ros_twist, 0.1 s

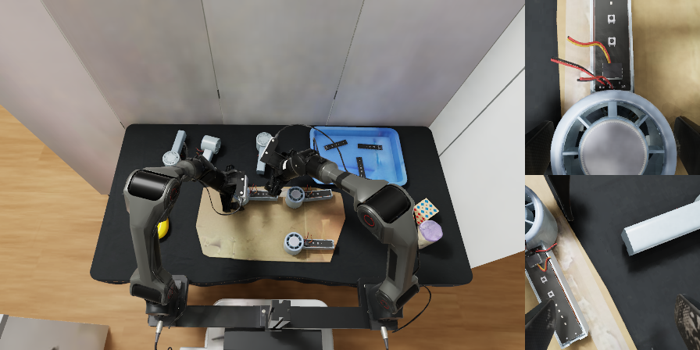R 365 1 86, 25 35 -90, 90 -43 8, 84. L 322 110 23, -1 -51 -86, -100 2 0, 86. Camera -110 30 1013, 46 1 -89, 2 -100 0

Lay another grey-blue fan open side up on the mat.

right_twist: {linear: {x: 0.080, y: -0.007, z: 0.018}, angular: {x: 0.00, y: -0.18, z: -0.65}}
right_gripper: {position: 0.085}
left_twist: {linear: {x: -0.006, y: 0.013, z: 0.117}, angular: {x: 0.00, y: 0.00, z: 0.00}}
left_gripper: {position: 0.087}
